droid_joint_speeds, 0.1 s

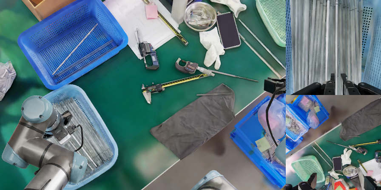R joints 44 -128 110 -95 -70 -41, 371 -363 432, 50 -2 -87, 2 100 -1, 88. L joints 65 -102 142 -131 -88 -63, 347 303 67, 3 3 -100, -63 78 0, 15. Camera 73 17 1257, 31 -1 -95, -3 -100 0

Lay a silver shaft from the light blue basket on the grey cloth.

[0.00, 0.00, 0.00, 0.00, 0.00, 0.00, 0.00, 0.00, 0.08, 0.05, -0.13, 0.00, 0.00, 0.83]
